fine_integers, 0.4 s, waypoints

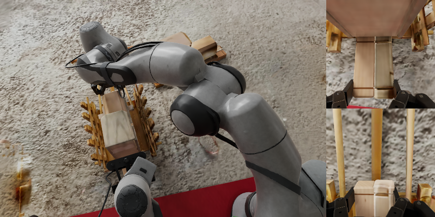R 667 -10 64, -17 2 -98, -13 -99 0, 65. L 281 38 96, 34 -5 -94, -13 -99 0, 66. Camera 83 15 972, 42 -20 -89, -42 -91 0
66730,-1014,6402,-31116,1954,2711,6470,28106,3818,9564,30639,-2040,5427,6589

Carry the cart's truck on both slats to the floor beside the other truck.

66524,-1135,6982,-31157,1957,2698,2461,27874,3801,9559,30659,-2081,5463,2656
